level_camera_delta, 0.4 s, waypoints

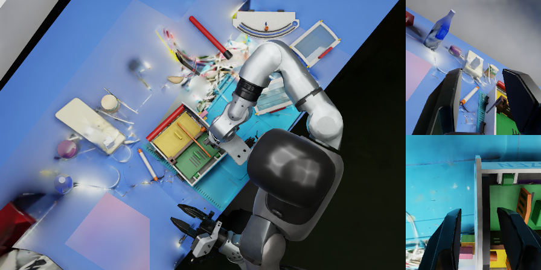R 47 1125 189, 1 100 -2, -74 0 -68, 31. L -61 1068 -4, -86 -6 51, 46 -49 74, 37. Camera 1206, 0 98 18, 100 0 0

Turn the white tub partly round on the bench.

R499500499500500501469 L500500500500500500501
